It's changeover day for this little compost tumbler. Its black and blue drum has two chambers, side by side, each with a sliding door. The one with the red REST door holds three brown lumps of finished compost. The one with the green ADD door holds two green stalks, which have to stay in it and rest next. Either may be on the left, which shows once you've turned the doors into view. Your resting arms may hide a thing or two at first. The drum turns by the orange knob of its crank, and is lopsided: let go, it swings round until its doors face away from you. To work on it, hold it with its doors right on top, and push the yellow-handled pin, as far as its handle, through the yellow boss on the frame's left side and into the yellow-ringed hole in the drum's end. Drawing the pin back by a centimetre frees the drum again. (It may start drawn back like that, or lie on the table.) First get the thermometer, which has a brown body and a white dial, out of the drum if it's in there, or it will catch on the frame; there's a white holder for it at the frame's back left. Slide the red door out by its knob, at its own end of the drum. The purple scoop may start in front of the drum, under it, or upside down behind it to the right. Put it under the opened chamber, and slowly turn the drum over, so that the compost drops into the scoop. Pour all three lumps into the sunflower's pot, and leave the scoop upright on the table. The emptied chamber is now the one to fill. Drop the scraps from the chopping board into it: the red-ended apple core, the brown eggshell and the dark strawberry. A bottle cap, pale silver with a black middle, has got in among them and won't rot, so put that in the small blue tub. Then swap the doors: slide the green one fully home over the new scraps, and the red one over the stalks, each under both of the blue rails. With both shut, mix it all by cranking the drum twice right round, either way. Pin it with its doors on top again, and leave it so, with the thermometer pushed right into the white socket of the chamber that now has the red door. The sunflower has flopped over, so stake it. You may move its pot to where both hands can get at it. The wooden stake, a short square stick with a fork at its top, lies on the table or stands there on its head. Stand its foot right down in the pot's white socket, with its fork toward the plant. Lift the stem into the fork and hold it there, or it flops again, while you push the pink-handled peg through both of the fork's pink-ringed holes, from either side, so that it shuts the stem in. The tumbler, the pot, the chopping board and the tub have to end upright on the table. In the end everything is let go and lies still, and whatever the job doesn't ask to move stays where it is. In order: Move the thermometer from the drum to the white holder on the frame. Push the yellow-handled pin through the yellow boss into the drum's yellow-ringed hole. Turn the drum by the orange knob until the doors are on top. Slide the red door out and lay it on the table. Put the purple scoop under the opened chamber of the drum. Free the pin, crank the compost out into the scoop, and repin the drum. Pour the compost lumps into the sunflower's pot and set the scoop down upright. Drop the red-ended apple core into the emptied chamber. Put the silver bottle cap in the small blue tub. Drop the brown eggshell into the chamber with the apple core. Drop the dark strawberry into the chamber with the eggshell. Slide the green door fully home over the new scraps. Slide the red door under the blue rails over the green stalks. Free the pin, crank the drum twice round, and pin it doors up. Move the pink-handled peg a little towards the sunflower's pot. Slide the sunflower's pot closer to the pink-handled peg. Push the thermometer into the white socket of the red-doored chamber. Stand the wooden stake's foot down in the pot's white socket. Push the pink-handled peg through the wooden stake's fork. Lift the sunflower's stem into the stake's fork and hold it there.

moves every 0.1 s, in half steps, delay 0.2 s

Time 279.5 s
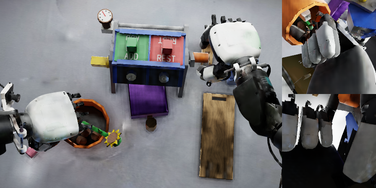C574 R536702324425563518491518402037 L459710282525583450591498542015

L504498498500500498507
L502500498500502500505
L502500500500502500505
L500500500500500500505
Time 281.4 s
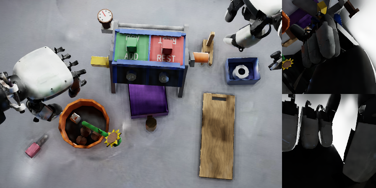C574 R547690337417555502495496400032 L462696301558570458565491575027

R486522502494496499500 L527488634481450464508
R498504502 L525490630481450458509
L523490628478450454508
L534502590481464462506
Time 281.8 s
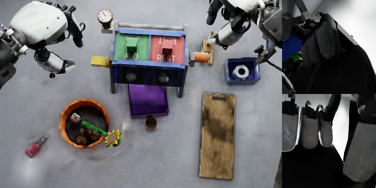C574 R541697338418556491504489401031 L466693326586545477531490595031

L550512558484478470505
L541514523490492485505
L523510507498500496505
L508502501500500500505
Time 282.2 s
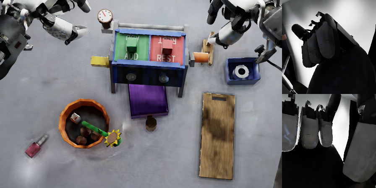C574 R541697338418556491504489401031 L472692342598520494506499600034

L494498503
L496498501
L496498501
hold
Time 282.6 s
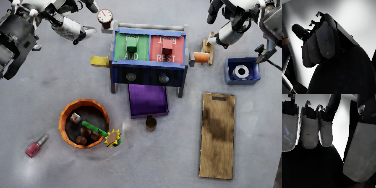C574 R541696338418556491504489401031 L474693342598519494507499600034

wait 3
L518502500
L534506498500500498500
L540504495
L543508490
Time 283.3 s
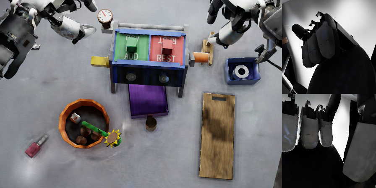C574 R541696338418556491504489401030 L474693343598519495505498600034

L533506492
L522504495
L512502496498502498463
L506502499498502498463
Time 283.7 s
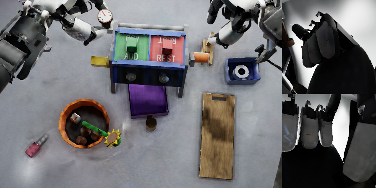C574 R541696338418556491504489401030 L480693342598518495506499600034

L504502499500500500479
L504502499500500500487
L504502498500502500487
L502502500500500500487
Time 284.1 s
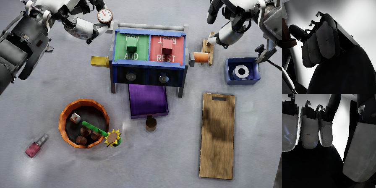C574 R541696338418556491504489401030 L481693342598518494506499600017

L502488500
L504474499
L500460500
L500450500
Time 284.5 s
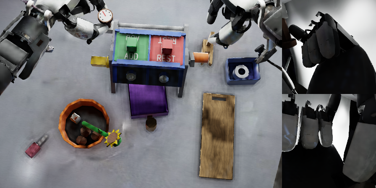C574 R541696338418556491504489401030 L481693342598519494506500600017

L500448502
L500448502
L498466502
L496484501
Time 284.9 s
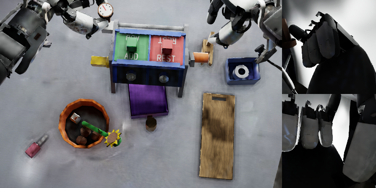C574 R541696338418556491504489401030 L482686342598519493507500600017

L494496501
L494498501
L494498501
L494498501
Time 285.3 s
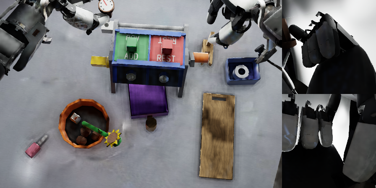C574 R541696338418556491504489401030 L483682342598517493507499600017

L494498501
hold
hold
hold
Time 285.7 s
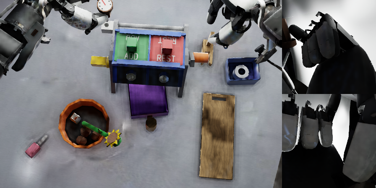C574 R541696338418556491504489401030 L482682342598517494506499600017

hold
L500466502503498494490
L497434504506496485490
L511418476529516504490
L526420448550536530490
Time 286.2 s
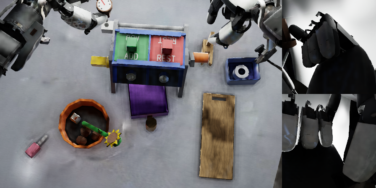C574 R541696338418556491504489401030 L482679342599516495505499600017

L552426419559550533490
L562432405560556529490
L564448399556562527490
L560456400552564526490
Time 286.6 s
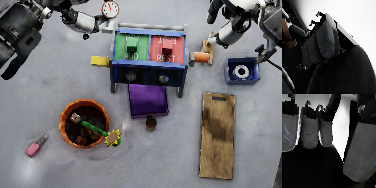C574 R541696338418556491504489401030 L489665329586545477540467585017

L552468415548562528490
L549474423542562529490
L555506412528562531490
L565534397516560534490
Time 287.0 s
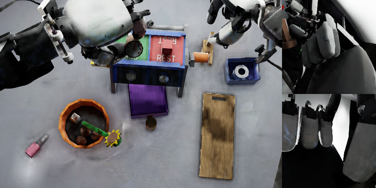C574 R541696338418556491504489401030 L497661314562570464576458550017

L568562399512560545490
L565574407508560549490
L551556457509542541490
L540536499510526533490
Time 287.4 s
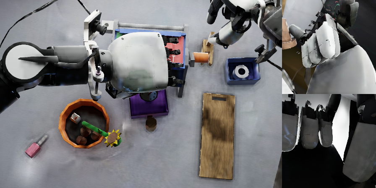C574 R541696338418556491504489401030 L505671296521588457598482511017

L526512513506510515490
L517498508
L508496501
hold
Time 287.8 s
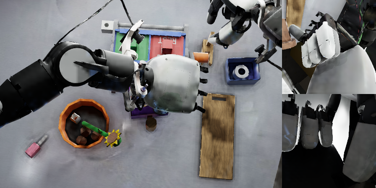C574 R541696338418556491504489401030 L511678294497592460600501495017

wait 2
L502502504
L502504504498502500490
L503508510
L502512516
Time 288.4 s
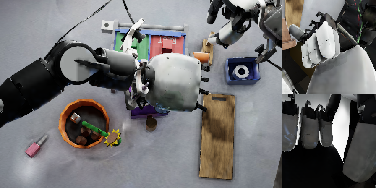C574 R541696338418556491504489401030 L511678295497591460600501495017

L502512516
L500512514
L499508510
L501504506
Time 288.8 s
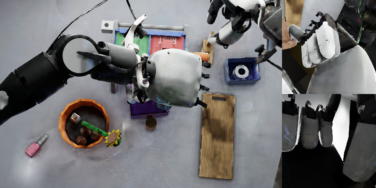C574 R541696338418556491504489401030 L512679297497591459600500494017

L501502504
hold
hold
hold
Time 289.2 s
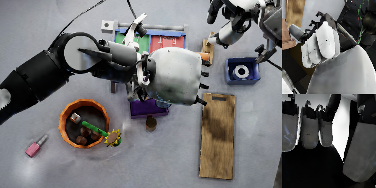C574 R541696338418556491504489401030 L512679297497591459600501494017

L500510514
L501516524
L502518528
L501516522
L502510514
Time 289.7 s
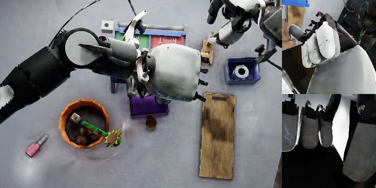C574 R541696338418556491504489401030 L512681300497591459600501494017

L501506510
L501504504
hold
hold
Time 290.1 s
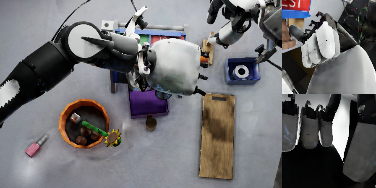C574 R541696338418556491504489401030 L512683303497591459600501494017

hold
L500500502502500500526
L500500502502500500526
L500500502500498500518
L499500496498500500512
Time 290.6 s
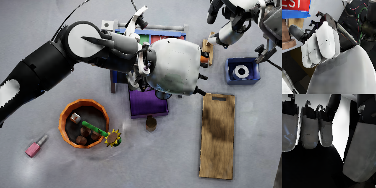C574 R541696338418556491504489401030 L512683303497591459600500494021

L499500496500502500508
L500500498500500500506
L498500500500500500505
L500500500500500500505
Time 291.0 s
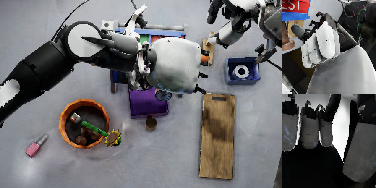C574 R541696338418556491504489401030 L512683304497591460600500494031

L500500500500500500505
L500500500500500500505
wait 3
L500494502
L501486506
L502474514
L502462518
L494446497498484482505
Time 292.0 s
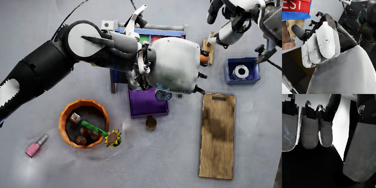C574 R541696338418556491504489401030 L512682304496591459600501494032

L485432476493470465505
L460436439487458459506
L441446419481450460505
L435446403477448465506
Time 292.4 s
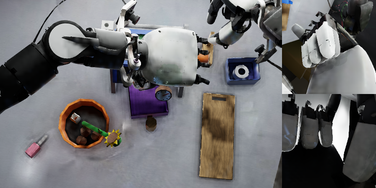C574 R541696338418556491504489401030 L513671301517588455599485507033

L432452398474448473505
L444440408470438470506
L451432420468428468505
L461450428458426475506
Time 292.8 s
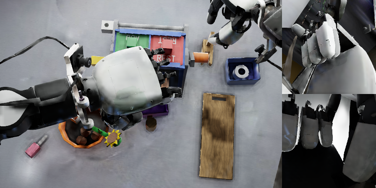C574 R541696338418556491504489401030 L504659283555570453582466546034

L468464427451428478506
L497488480441440495506
L526498531438454504506
L541500571438464518505
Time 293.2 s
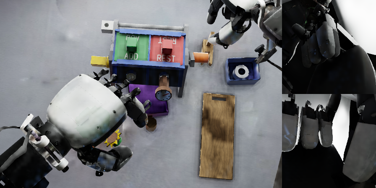C574 R541696338418556491504489401030 L498652271584544469543480588036

L545502583437472528505
L532490562443480529505
L517482540449484529505
L510484519472490516500
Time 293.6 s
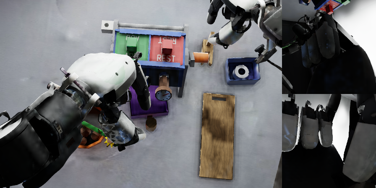C574 R541696338418556491504489401030 L502654282586542470516533593037

L508488515495496505500
L504494503
hold
hold
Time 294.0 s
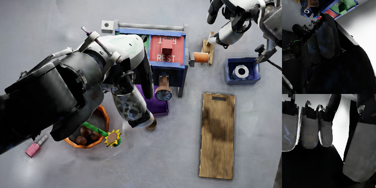C574 R541696338418556491504489401030 L503652284584544469509545589037

R502526502
R504550501502504500500
R504556499
R497552494
R494536497
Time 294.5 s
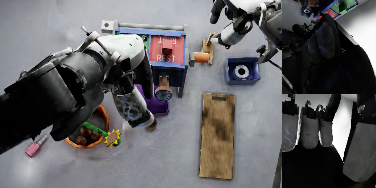C574 R543701339419558494502492400030 L503652284584544469510545589037

R494522499
R496512499498500500472
R498506498498500500472
R498504498498500500485
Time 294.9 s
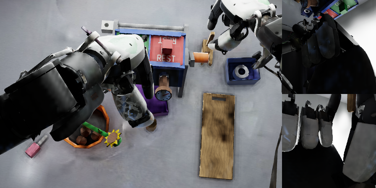C574 R543707339418557494501491400017 L503652284584544469510545589037

hold
hold
hold
R500486498
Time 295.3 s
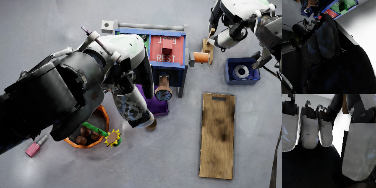C574 R542707339418556494501490400008 L503652284584544469510545589037

R500470498
R500452500
R502436504
R509454505
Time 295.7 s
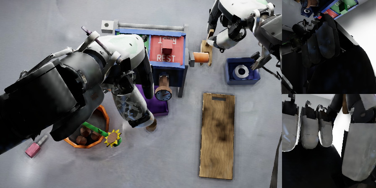C574 R541705338418556492502488401008 L503652284584544469510545589037

R509478505
R506494501
hold
hold
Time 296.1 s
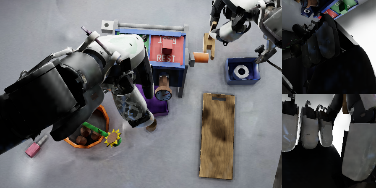C574 R542698339418557493501490401008 L503652284584544469510545589037

hold
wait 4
R517496508
R534492514
R556458511505500495496
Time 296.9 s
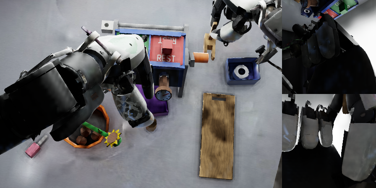C574 R542698339418557492502490401008 L503652284584544469510545589037

R570426509511500491496
R552418483492508513496
R529428458469516538496
R523462441453520540496
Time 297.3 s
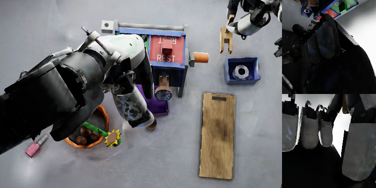C574 R551687339416554494500489401008 L503652284584544469510545589037

R524486434445526539496
R518496435442530536496
R508496436440532538496
R497498432444530537496
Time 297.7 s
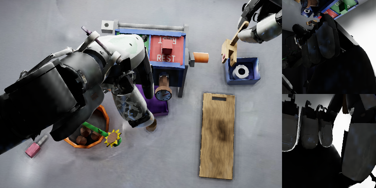C574 R553681329404526495492456410008 L503652284584544469510545589037

R487496429446526537496
R474494421447522539496
R465490418447522541496
R457490413447520543496
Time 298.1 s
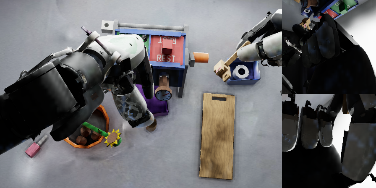C574 R550679317401499513493423437008 L503652284584544469510545589037

R450490410447518545496
R447490414447518545496
R445490416447520545496
R446492422447522545496
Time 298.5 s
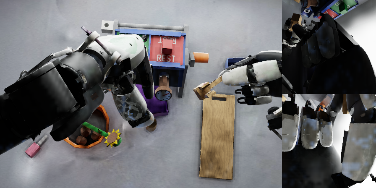C574 R540676302409476533514406469008 L503652284584544469510545589037

R448494428447524545496
R453496435447528543496
R456496441445530541496
R463498450444534537496
